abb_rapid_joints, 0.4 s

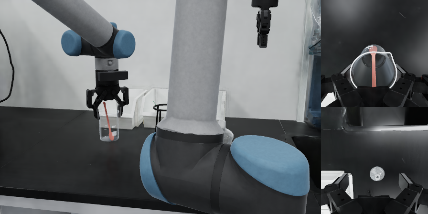R joints -197 -79 78 -89 -90 75, 585 -328 325, 0 0 -100, -100 3 0, 85. L joints -206 -70 102 -122 -90 120, 577 155 85, -1 0 -100, -56 83 1, 65. Camera -535 -212 411, 95 16 -25, 17 -99 0
T_ROB_R: MoveAbsJ [-196.7,-79.1,78.4,-89.1,-90.0,74.9], vmax, fine, tool0;
T_ROB_R: g_MoveTo 84.7;
T_ROB_L: MoveAbsJ [-206.1,-70.0,101.8,-121.6,-90.0,119.7], vmax, fine, tool0;
T_ROB_L: g_MoveTo 64.7;

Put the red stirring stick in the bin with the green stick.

T_ROB_R: g_MoveTo 84.9;
T_ROB_L: MoveAbsJ [-206.1,-70.7,101.4,-120.8,-90.1,120.1], vmax, fine, tool0;
T_ROB_L: g_MoveTo 84.8;
